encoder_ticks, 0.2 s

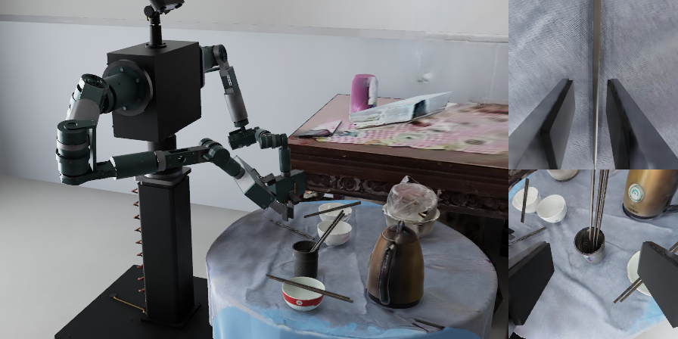R joints -28 29 19 -113 77 43 12, 485 -244 283, 46 56 -69, 64 -74 -18, 61. L joints -105 -84 149 -101 -12 99 -35, 399 175 47, 8 -3 -100, -44 -90 -1, 21. Camera 943 -1677 929, -32 88 -34, 94 34 0
1728,2375,2263,765,2923,2534,2187,61,859,1094,3745,904,1907,3170,1651,21

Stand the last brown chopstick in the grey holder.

1728,2375,2263,765,2923,2534,2187,60,848,1072,3736,954,1877,3188,1662,21
